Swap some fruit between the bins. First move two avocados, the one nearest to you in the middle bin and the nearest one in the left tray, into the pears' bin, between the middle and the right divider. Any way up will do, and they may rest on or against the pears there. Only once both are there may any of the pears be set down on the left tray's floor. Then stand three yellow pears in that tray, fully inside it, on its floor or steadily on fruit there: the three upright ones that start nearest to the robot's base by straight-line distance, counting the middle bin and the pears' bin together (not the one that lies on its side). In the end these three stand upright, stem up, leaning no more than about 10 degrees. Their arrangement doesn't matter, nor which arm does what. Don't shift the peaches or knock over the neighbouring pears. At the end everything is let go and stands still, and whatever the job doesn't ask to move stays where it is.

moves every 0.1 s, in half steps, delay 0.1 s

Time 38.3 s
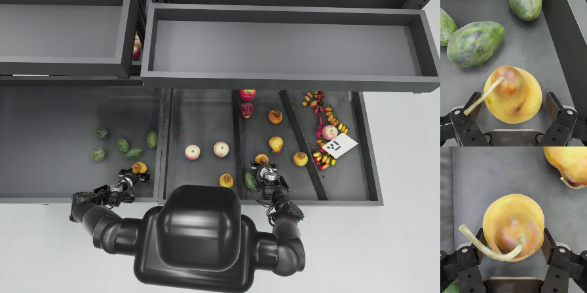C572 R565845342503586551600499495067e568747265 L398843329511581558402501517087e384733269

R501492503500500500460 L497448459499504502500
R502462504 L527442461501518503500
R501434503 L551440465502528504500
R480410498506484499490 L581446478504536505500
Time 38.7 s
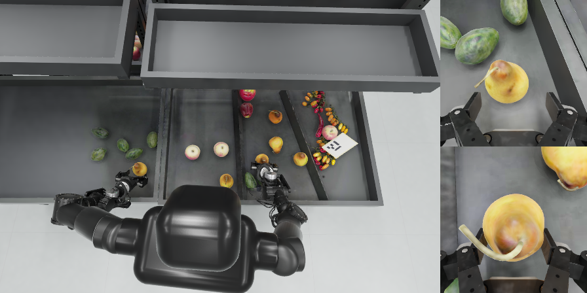C572 R565841342504587550600499495067e573746262 L401832322514581557403499525087e376723267

R456400489508468498490 L594452490505542506500
R438420481509454497490 L603456496505544506500
R427444476509446494490 L600458496507544507500
R421466470507444493490 L603458496507544505500e502494511
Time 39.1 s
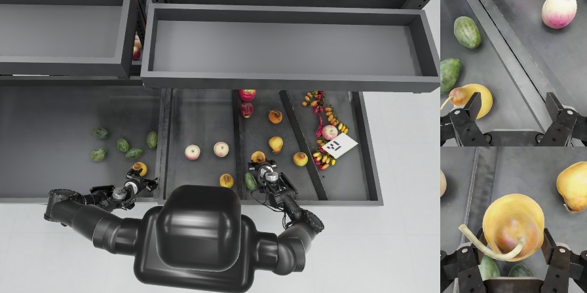C572 R555824339493584554598496520067e584742256 L420823320527580554415493552087e375718270

R422472473509444494490e529468518 L603458496505544506500e505496513
R421474477511444495490e523468526 L604456497507544505500
R424472479510442492490 L606454498507544505500
R421472477509442494490 L604458494505544506500
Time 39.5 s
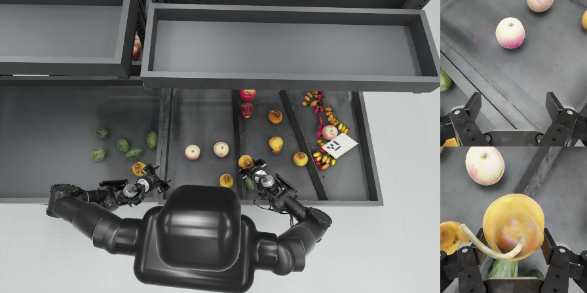C572 R539820334475582551582490557067e590736258 L441814319539579547436487576087e376717274

R420472479511444495490 L607456496507546505500
R420474479511444495490 L607456496507546505500
R421474477509444494490 L604456497508544506500
R418472478511444495490 L605456495508546506500
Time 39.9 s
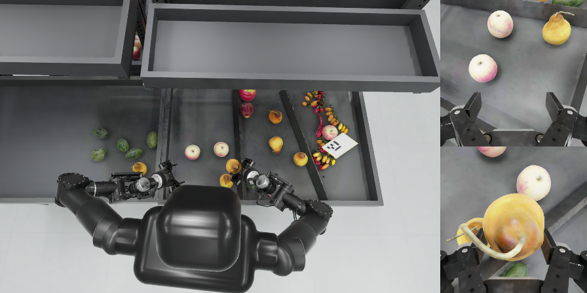C572 R522816328459581542552482584067e590732265 L462806317548580536464481591087e382717283

R415470478511442495490 L607456493507546505500
R423474478508446496490 L605470500507542505500e562508555
R429476483508452496490 L603488503505538506500e573512553
R446482487508462496490 L579518513505520503500
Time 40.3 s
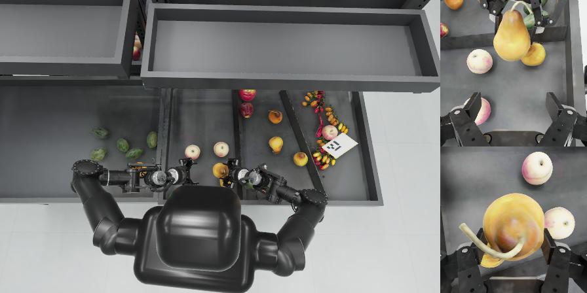C572 R506811323448581528515476596067e586728274 L483800316555581523494476597087e392718294

R455482491507470497490 L558540518503508499500
R478490497503484499490 L534550511
R492494502 L525546505
L519538504
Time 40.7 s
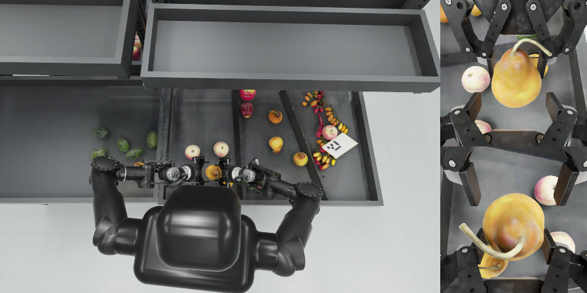C572 R499809321445581522499473596067e582726279 L494806319556580521500474597087e403723299

R499496502 L517534504
R499496502 L509520501499500502460
L501510498501500503460
L497506498501500503460
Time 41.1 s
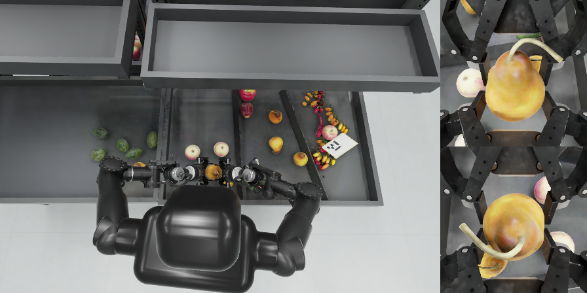C572 R499809321445581522498473596067e582726280 L497810320556580521500475597072e408726299

R496498499 L496504499501500503460
R496498499 L496504499500500500460
R496498499 L496504499500500500460
R496498499 L496504499e504494505
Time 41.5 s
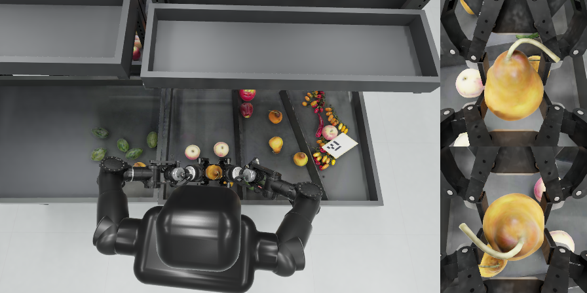C572 R499809321446581522498473596067e582726280 L497810320556580521500475597068e408726299

R496498499 L497504501
R497498501 L496504502
L497504501
R497498501 L496504499
